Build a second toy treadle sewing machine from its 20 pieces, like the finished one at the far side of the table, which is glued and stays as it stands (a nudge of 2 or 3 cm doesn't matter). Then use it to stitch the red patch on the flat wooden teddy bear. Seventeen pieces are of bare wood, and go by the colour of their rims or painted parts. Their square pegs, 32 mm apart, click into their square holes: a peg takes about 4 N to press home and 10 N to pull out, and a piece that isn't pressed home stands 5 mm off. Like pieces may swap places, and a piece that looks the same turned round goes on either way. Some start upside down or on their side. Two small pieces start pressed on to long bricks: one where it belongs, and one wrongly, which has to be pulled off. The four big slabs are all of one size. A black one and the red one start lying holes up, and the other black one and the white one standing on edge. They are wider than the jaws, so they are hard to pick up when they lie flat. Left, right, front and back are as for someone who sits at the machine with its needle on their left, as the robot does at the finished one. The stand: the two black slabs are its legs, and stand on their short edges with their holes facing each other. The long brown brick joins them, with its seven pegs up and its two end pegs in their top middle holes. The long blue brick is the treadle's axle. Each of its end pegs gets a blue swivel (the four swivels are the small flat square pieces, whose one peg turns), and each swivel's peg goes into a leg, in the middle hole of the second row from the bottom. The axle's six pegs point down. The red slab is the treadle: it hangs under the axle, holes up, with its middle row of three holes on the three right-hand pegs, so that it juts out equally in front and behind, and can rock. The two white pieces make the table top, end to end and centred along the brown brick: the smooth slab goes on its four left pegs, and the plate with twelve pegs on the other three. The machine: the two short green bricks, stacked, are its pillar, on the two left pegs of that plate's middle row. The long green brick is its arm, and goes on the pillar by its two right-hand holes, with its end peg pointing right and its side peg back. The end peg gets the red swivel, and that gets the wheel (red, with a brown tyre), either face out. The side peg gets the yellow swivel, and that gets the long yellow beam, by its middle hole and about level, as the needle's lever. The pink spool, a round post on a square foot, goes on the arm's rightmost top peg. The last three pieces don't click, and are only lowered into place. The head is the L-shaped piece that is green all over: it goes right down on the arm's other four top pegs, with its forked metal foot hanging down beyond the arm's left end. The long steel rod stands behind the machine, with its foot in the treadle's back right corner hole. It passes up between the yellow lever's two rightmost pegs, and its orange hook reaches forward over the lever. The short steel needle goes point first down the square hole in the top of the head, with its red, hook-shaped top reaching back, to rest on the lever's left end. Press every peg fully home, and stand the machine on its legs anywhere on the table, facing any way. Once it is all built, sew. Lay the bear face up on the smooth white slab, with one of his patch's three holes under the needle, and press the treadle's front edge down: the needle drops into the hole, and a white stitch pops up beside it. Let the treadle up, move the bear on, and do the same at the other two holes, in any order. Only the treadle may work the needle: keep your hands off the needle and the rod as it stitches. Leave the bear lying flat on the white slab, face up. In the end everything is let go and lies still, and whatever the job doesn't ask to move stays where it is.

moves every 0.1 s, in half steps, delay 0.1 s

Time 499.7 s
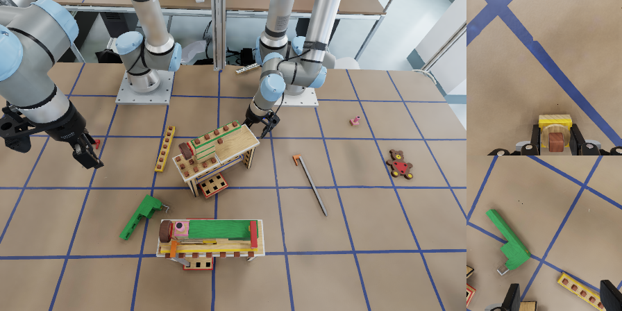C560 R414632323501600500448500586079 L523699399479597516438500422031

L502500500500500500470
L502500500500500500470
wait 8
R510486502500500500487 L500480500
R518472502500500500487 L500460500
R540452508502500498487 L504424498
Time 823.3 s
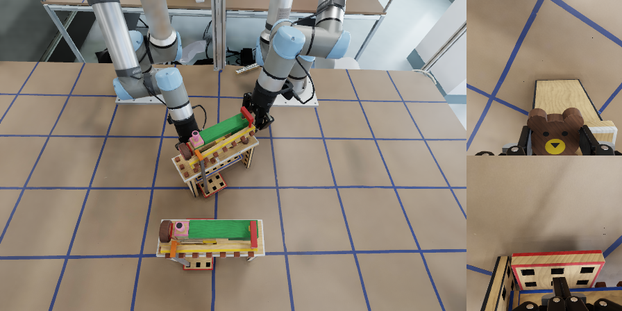C560 R476685352524588460585500553000 L522655369478597486552500415050

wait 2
R500508500
R500514500
R500518500
R500520500
R500522500
R500520500
R500520500
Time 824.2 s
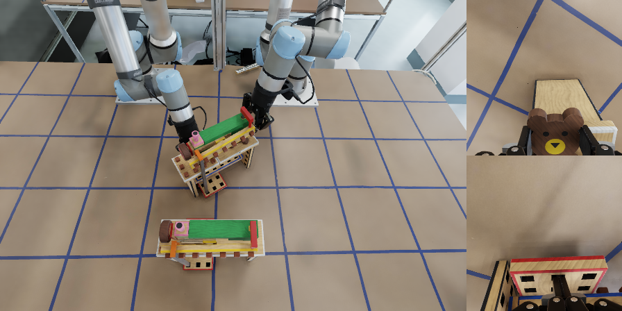C560 R476688352524588460585500553000 L522655369478597486552500415050

R500518500
R500518500
R500516500
R500514500
R500514500
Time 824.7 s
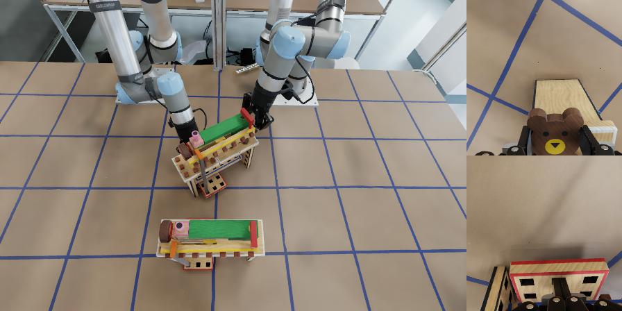C560 R476690352524588460585500553000 L522655369478597486552500415050

R500512500
R500512502
R500510502
R500510502
R500510502
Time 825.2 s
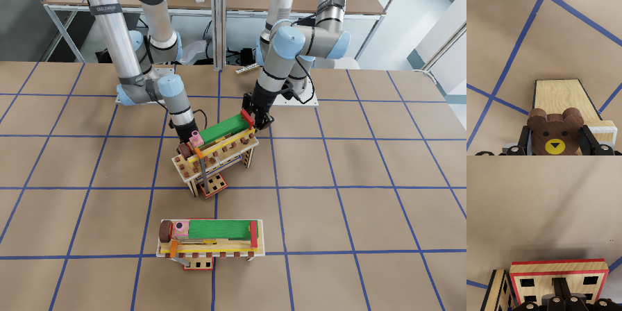C560 R476692351524588460585501553000 L522655369478597486552500415050

R500512502
R500512502
R500512502
R500512502
R500510502
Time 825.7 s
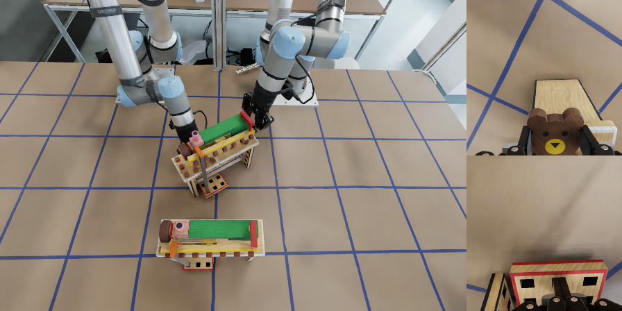C560 R476693351524588460585500553000 L522655369478597486552500415050

R500510502
R500508502
R500506502
R500504502
hold
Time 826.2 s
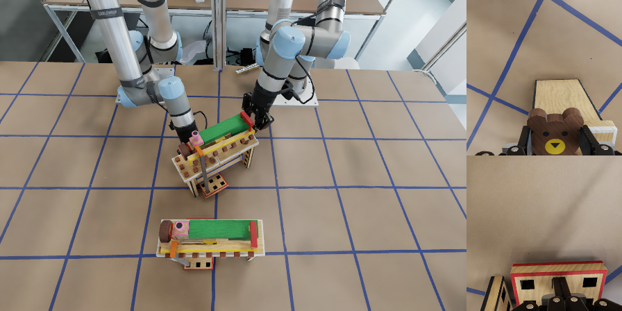C560 R476694352524588460585500553000 L522655369478597486552500415050

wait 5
R500490498
R500480498
R500470498
R500462498
R500460498
R500460498
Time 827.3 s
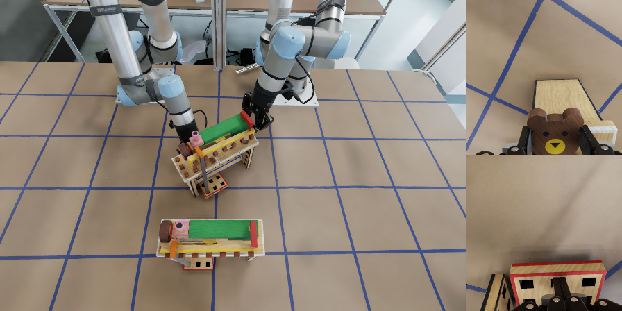C560 R476692352524589460585500553000 L522655369478597486552500415050

R500460498
R500460496
R500468496
R500476496
R500484496
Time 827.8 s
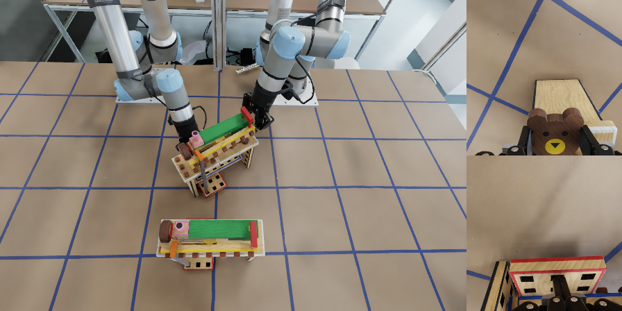C560 R476687352524589460585500553000 L522655369478597486552500415050

R500490498
R500494498
hold
hold
hold
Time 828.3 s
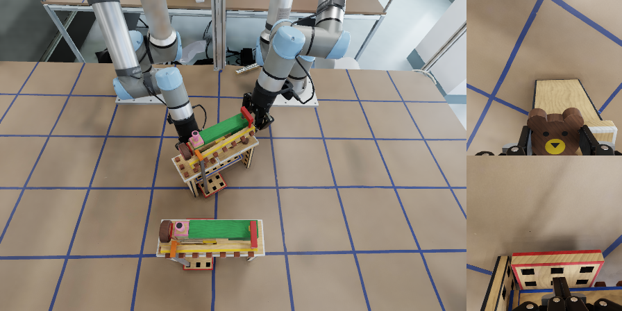C560 R475685352524588460585501553000 L522655369478597486552500415050

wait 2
L498498498
L498496498500498498490
L502496492
L506498486
L510498482
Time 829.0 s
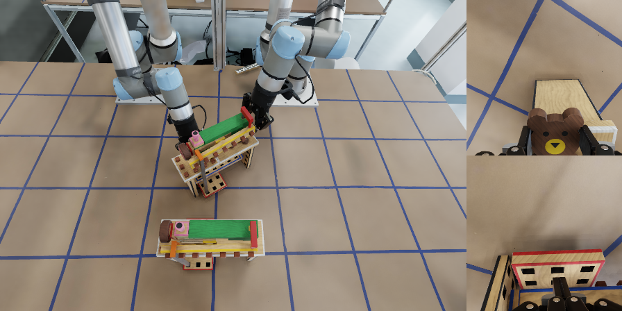C560 R476685352524588460585501553000 L522655369478597486552500415050

L512498478
L514498476
L514498476
L512498480
L510498480
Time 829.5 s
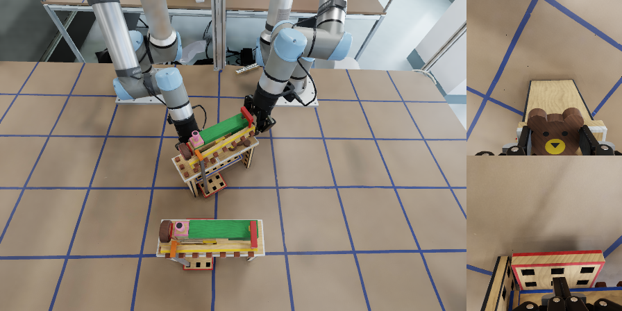C560 R476685352524588460585500553000 L524655366479597486553500415050

L510498482
L510498484
L508498484
L508498486
L508498486
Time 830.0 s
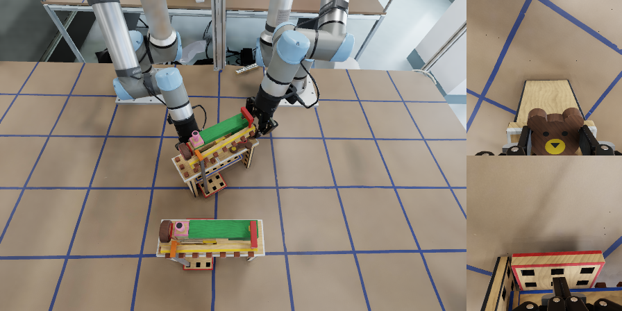C560 R475686352524589460585500553000 L525655364479597486553500415050

L506498488
L506498488
L506498488
L506498488
L506498490
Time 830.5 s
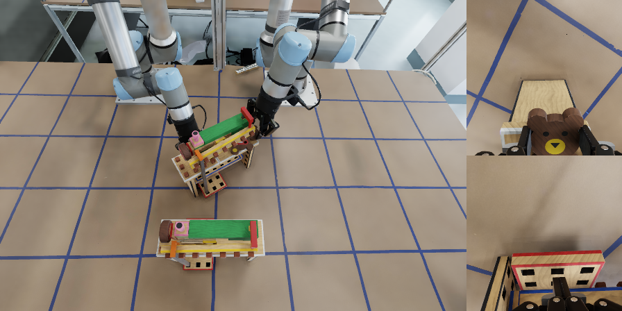C560 R475685352524588460585500553000 L526655362479597486553500415050

L506498490
L506498490
L506498490
L506498490
L506498490
